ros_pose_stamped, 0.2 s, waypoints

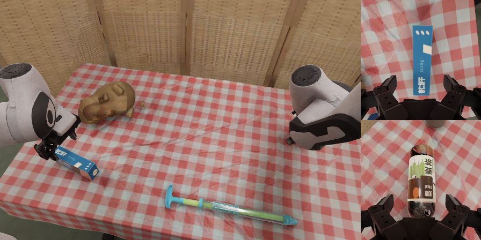R 629 -343 101, 28 -40 -87, -83 -56 -1, 85. L 364 458 117, 2 3 -100, -97 24 -1, 78. Camera -2 9 811, 62 11 -78, 19 -98 0
right_pose: {position: {x: 0.6293, y: -0.3434, z: 0.1006}, orientation: {x: 0.854, y: -0.455, z: 0.224, w: 0.115}}
right_gripper: {position: 0.0849}
left_pose: {position: {x: 0.3641, y: 0.4581, z: 0.1168}, orientation: {x: -0.615, y: 0.788, z: 0.005, w: 0.016}}
left_gripper: {position: 0.0776}

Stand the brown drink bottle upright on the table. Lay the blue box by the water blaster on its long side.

right_pose: {position: {x: 0.6385, y: -0.3501, z: 0.0988}, orientation: {x: 0.856, y: -0.447, z: 0.227, w: 0.123}}
right_gripper: {position: 0.0850}
left_pose: {position: {x: 0.3581, y: 0.4543, z: 0.1020}, orientation: {x: -0.608, y: 0.794, z: 0.002, w: 0.001}}
left_gripper: {position: 0.0778}
